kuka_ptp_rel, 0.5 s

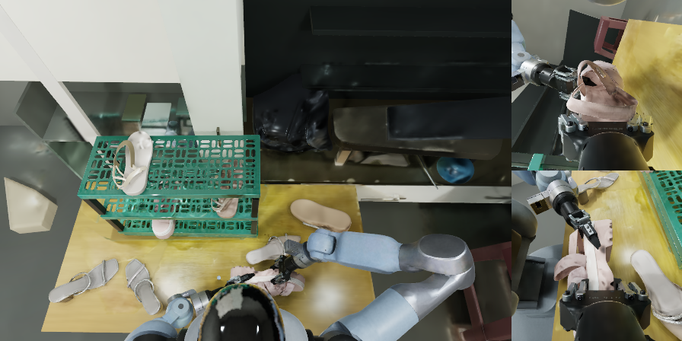R joints -138 -35 71 120 64 -20 -26, 243 -72 146, -20 55 -81, 96 -4 -27, 43. L joints 89 -47 -2 -111 70 -26 -13, 239 -17 133, 43 -89 -18, -27 6 -96, 82. Camera 22 -17 1361, 49 0 -87, 1 -100 1

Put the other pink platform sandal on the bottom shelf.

R: PTP_REL {A1 0.09, A2 0.45, A3 -0.21, A4 0.41, A5 -0.35, A6 0.20, A7 0.41}
R: GRIP(70.0)
L: PTP_REL {A1 -0.16, A2 0.05, A3 0.14, A4 -0.08, A5 -0.14, A6 0.13, A7 0.07}
L: GRIP(41.7)
